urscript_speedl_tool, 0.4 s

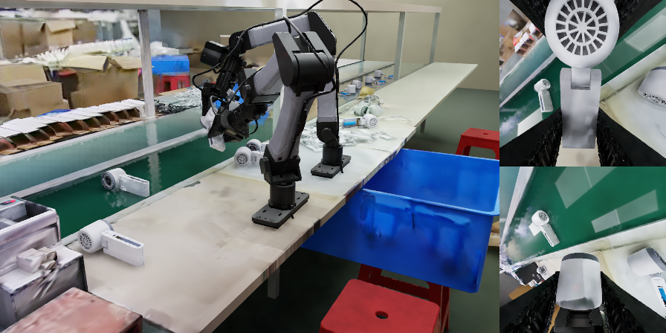R -116 294 1321, -38 87 -31, 75 49 45, 54. L -99 338 1243, -66 61 44, 75 49 44, 41. Camera 460, 0 33 95, 100 0 0

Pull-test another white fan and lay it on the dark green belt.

speedl(in_tool([0.033, -0.002, 0.049, 0.00, 0.01, 0.00]), a=5) # right
rq_move(218) # right
speedl(in_tool([0.001, -0.001, 0.000, 0.00, 0.01, 0.00]), a=5) # left
rq_move(255) # left
